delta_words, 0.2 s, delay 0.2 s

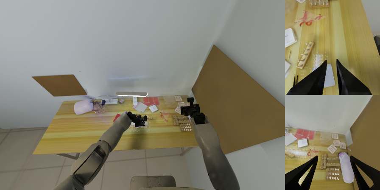R 343 702 453, 6 57 82, 99 -16 3, 89. L -18 911 399, 62 78 -2, -3 0 -100, 26. Base. Camera 978, -3 77 64, 100 4 0

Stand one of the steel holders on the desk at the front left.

R right 0 L tipaway 0 B520503500
